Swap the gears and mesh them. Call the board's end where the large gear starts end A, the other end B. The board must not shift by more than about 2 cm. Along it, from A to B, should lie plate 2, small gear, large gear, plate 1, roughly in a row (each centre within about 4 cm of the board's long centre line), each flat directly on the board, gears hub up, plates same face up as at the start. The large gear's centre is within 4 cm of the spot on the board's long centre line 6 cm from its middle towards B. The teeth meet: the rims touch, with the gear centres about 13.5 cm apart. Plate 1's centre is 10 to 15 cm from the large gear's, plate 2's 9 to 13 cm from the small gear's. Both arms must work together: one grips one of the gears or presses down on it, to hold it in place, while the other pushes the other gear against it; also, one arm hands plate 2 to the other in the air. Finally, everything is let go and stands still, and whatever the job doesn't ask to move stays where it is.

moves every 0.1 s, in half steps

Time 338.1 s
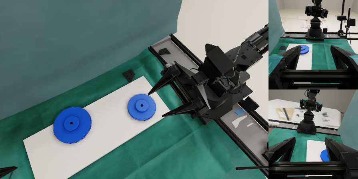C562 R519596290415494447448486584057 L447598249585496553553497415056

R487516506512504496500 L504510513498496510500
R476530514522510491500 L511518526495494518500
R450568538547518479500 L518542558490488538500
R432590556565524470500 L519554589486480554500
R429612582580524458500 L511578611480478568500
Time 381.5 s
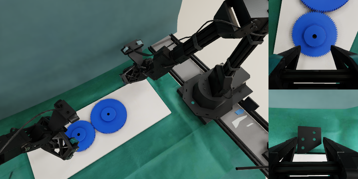C562 R501662360464576555583500555049 L450656285524594526575500433057

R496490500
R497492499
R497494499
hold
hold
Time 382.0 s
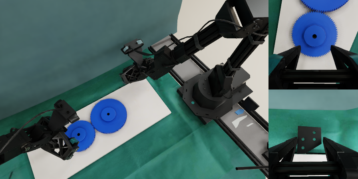C562 R501661360463575555583500556044 L450656285524594526575500433057

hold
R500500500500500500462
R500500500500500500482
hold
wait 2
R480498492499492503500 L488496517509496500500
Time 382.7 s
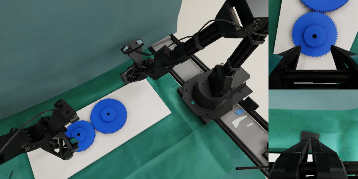C562 R501661360463575555583500556000 L450655285524593527575500433057

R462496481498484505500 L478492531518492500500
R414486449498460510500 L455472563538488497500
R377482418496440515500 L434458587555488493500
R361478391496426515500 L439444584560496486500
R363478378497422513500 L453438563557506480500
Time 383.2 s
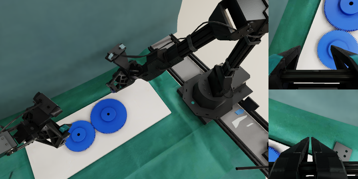C562 R479656346439571535556508583000 L442646300528577557580514441057

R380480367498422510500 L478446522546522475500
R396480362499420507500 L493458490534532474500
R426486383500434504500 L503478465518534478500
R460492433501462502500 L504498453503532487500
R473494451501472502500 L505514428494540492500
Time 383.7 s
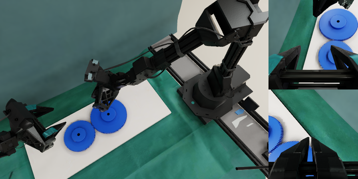C562 R462653322426568503511509599000 L442638297554558561569511429057

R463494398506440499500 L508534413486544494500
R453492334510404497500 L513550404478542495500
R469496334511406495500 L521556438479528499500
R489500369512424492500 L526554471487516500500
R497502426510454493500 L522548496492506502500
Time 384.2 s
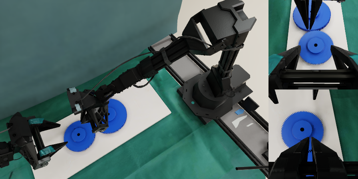C562 R456652294438571468455501589000 L446645284568560541551501414057

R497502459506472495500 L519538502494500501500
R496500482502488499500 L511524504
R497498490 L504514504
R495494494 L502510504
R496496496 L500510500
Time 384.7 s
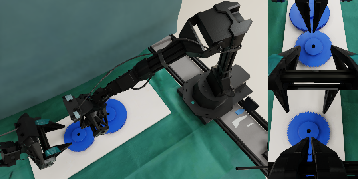C562 R456653291442573465447499585000 L448648285568561541551500414057

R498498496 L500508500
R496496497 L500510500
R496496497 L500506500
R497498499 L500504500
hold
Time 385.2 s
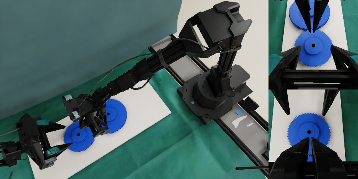C562 R456652291441573464448500585000 L448649285568561540551499414057

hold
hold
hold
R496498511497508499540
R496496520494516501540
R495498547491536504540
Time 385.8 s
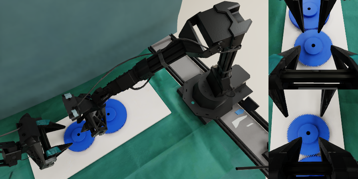C562 R455652291440572465450501587030 L448649284568561540551500414057

R499498574487554504527
R515502620485580505513
R526502655483598506505
R544510655487594502500
R553512639493582499500
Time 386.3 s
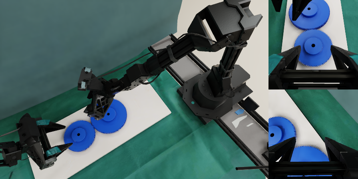C562 R458654317426567500511512599056 L449649284568562540551500414057

R578518633497580495500
R597524637498582492500
R623528640501586488500
R638530639504588485500
R653530623506584481500
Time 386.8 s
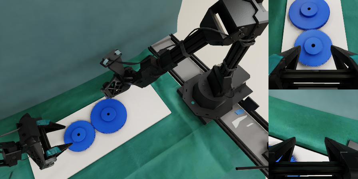C562 R481659345445572541568510573056 L449649284568562540551500414057

R658528607508578480500
R631522575505558484500
R603514554504542487500
R561510528504522489500
R534506514504510494500
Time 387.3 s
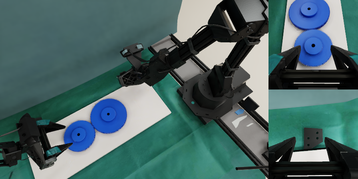C562 R500662357469575558589502545056 L449649284568561540551500414057

R521506510
R515506508
R514506506
R514506506
R512504505
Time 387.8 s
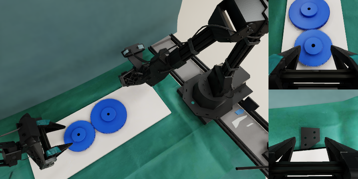C562 R502663358470575559590500544056 L449649284568561540551500414057

R506502504
R504498503
hold
hold
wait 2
R498510501
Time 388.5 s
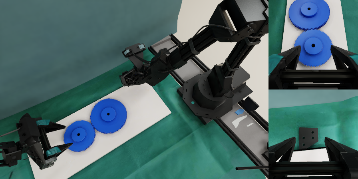C562 R503662358470575560590500544056 L449649284568561540551500414057

R496516504500498500500
R496532504
R496542502499496498500
R497540499
R500534500
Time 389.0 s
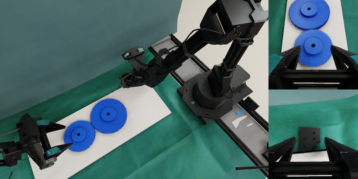C562 R502668359469574559589501545056 L449649284568561540551500414057

R500520500
R502512499
R502508499
R501506497
R502506499
R502506499
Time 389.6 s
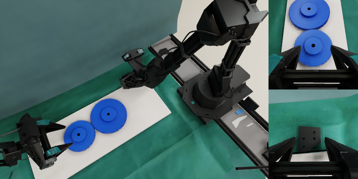C562 R502670359469575559589500546056 L449649284568561540551500414057

R500504500
hold
hold
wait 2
R500504500
R500506500
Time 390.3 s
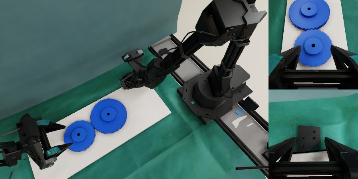C562 R502671359470575559589500546056 L449649284568561540551500414057

R500512500
R502514499
R500510500
R503510501
R502508499
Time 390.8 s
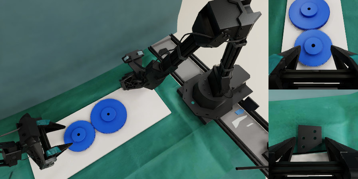C562 R502672359469574559589501546056 L449649284568561540551500414057

R502510499
R504510500
R504510498
R505510497499500498496
R505510497
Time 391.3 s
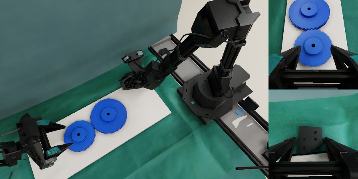C562 R501672359468574560589501546054 L449649284568561540551500414057

R506510499
R505508497
R505508497
R505508497
R505508497
R505508497
R505508497498500496492
R505508497498500496492
R504508496498500496494
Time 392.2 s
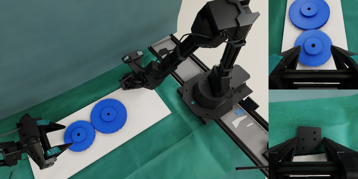C562 R501672359468573560589501546049 L449649284568561540551500414057

R505508497
R505508497
R507508496
R506508499498500496460
R505508497
R505508497
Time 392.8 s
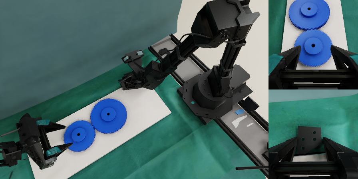C562 R501672359468574560589501546049 L449649284568561540551500414057

R505508497
R506508499
R505508497
R505508497
R505508497
R505508497
R505508497
R505508497
R506508499
R505508497
R505508497
R505508497
R505508497
R505508497
R505508497
R504504498
R504502500
R503492501
R502480504
R500468504
R494458505
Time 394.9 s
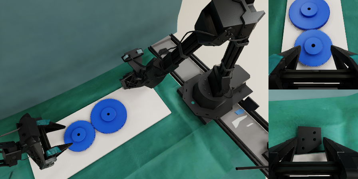C562 R503671359471576559589498546049 L449649284568561540551500414057

R492460502
R489464501501502506490
R489474501501500506490
R487480502
R487484500
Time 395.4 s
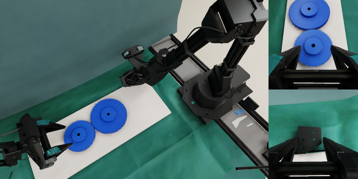C562 R503667360471576559589499546049 L449649284568561540551500414057

R488486499
R488486499
R487486500
R489488501
R494492501
R496496500
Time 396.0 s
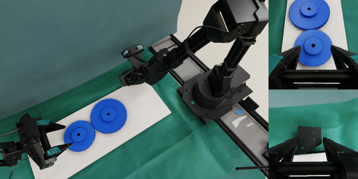C562 R502666360470575559589500546049 L449649284568561540551500414057

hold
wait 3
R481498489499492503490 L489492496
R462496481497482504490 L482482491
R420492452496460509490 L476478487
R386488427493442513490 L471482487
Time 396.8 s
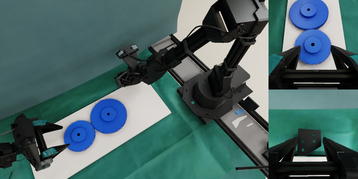C562 R492664356458574553581505558040 L447646283568561540551500414057

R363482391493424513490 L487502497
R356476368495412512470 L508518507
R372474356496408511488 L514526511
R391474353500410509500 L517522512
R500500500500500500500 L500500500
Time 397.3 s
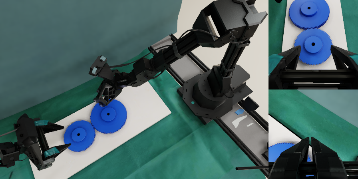C562 R466658331431570517535512593000 L448648284568562540551500414057

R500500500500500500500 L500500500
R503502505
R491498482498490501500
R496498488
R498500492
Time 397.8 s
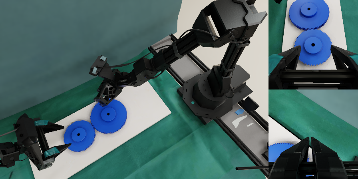C562 R466658332431570519536511593000 L448648284568561540551500414057

R496498493 L497504499
R498500492
R504500504497506499540
R513500518498510496540
R537498547499524494540
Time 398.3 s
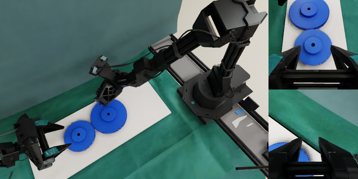C562 R467658333432571520539512591037 L448648284568561540551500414057

R558500572497538490526
R590508587494550483513
R613516591490554476505
R615522570487550473500
R606522552488544475500
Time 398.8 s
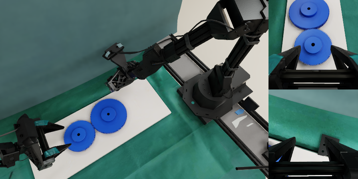C562 R485659349452580536568508573056 L448648284568561540551500414057

R583520528488532479500
R566518516489522483500
R540514509493512490500
R524510508497506495500
R513506504
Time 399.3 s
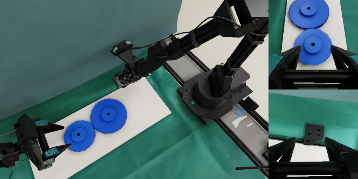C562 R494661351463586536577507564056 L448648284568561540551499414057

R513506504
R511506504
R511506504
R508504503
R506504504
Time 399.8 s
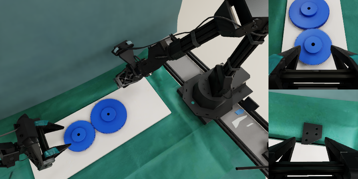C562 R495662351464586536577506563056 L448648284568561540551500414057

R504502503
hold
hold
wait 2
R499508503502504499500
R497512504501506497500
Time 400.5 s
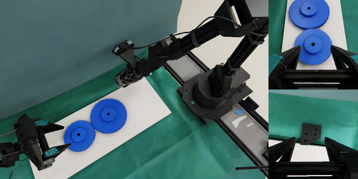C562 R496662352465586537578505563056 L448648284568561540551500414057

R496528506504510496500
R493538508506514495500
R489532505504508496500
R489524501503502496500
R490512498
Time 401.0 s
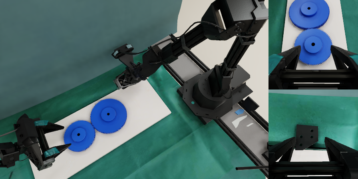C562 R496668354471586541582501557056 L448648284568561540551500414057

R490506498
R489502496
R491502496
R492500497
R489500496
R494502496
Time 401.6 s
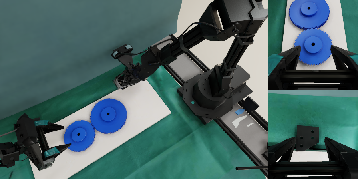C562 R495669354471586542582501557056 L448648284568561540551500414057

R496500496
R496500497
hold
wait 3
R500502500
R500504500
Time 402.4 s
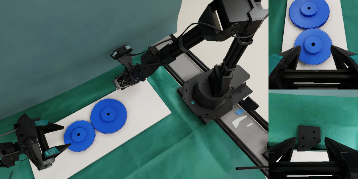C562 R495669354470586542582501557056 L448648284568561540551500414057

R500512500
R500516500
R502518499
R503516501
R504510500
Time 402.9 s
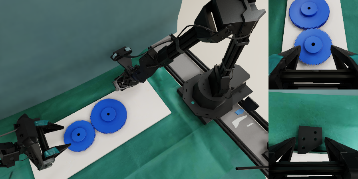C562 R494672354470586541582502557056 L448648284568561540551500414057

R504506500
R507504501
R506504499
R507504501502502499496
R507504501
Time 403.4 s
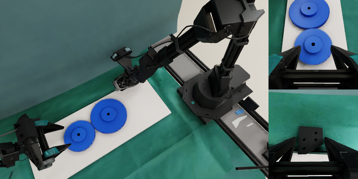C562 R494672354469585542582502557054 L448648284568561540551500414057

R507504501
R506504499
R504502500
hold
R504502500499500498492
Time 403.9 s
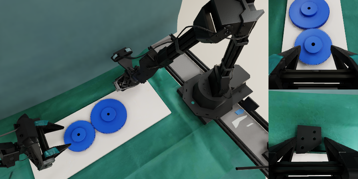C562 R495672354470586542582501557051 L448648284568561540551500414057

R502500499500500500492
R500500500500500500495
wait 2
R500500500500500500506
R500498500500500500490
R500496500
R498488501
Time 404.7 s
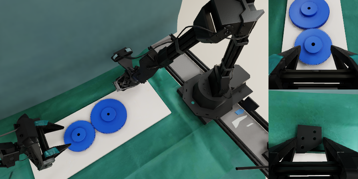C562 R495672354470586542582500557049 L448648284568561540551500414057

R498480501
R496470500
R494460501
R492464502
R487468502
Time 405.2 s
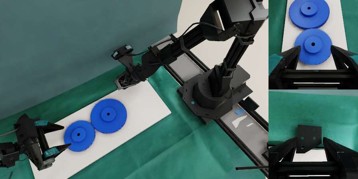C562 R496669354472586542582499557049 L448648284568561540551500414057

R487478502
R485482501
R487486502
R486486503
R485486501
R485486501
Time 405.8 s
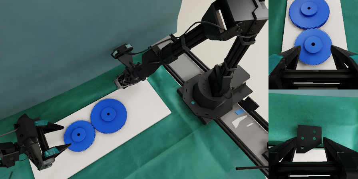C562 R496667354472586542582499557049 L448648284568561540551500414057

R489490501
R494494501
R496496502
hold
hold
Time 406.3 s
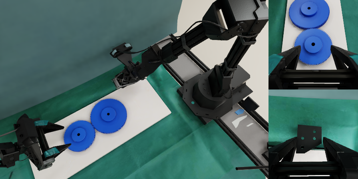C562 R495666354470586542582501557049 L448648284568561540551500414057

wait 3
R496500497500498500490 L505494506502506499500
R493496495501496502490 L514490511504512498500
R482494487502492504490 L525480523506522495500
R477492480502488504490 L530472530505530493500
R463486467502482508490 L528472533504544496500
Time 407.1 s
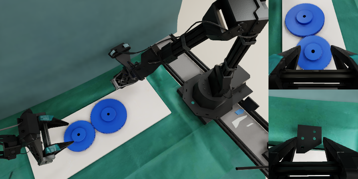C562 R493665353468585542581501559049 L451646286574559533540501408057

R456484457502478508490 L524476535504556498500
R449480447504472509490 L506492530500558504500
R444478441505470511490 L492504524498556510500
R443474435506468513490 L488518517495546512500
R445476429505468511490 L491524513493536513500
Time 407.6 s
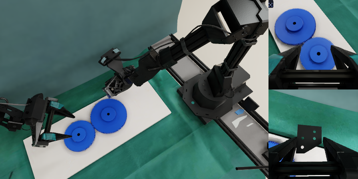C562 R481659341452580536566505575049 L452646291578562497497499400057

R450480431504470509490 L502526508496522509500
R455484431504470509490 L512522505497510504500
R460488428504470509490 L518514505
R462490423504468507490 L523510502
R465494417505468506490 L521504501
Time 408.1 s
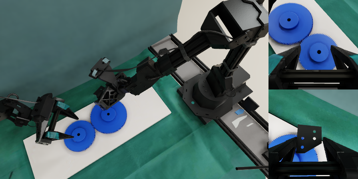C562 R472654326439575527547507588049 L454651291576564490491495401057

R469498415506468504490 L515500504
R473504415506468504490 L511496504
R477506418506468504490 L507494505
R482508415506468504490 L509494504
R485510411505468502490 L507494505
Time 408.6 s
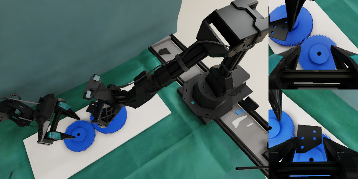C562 R466654309432572515526504597049 L455651291576564490491496400057

R488510412505470502490 L506494504
R490510418505472502490 L504496503
R493510432505476502490
R497508444503480501490
R498508461503486501490
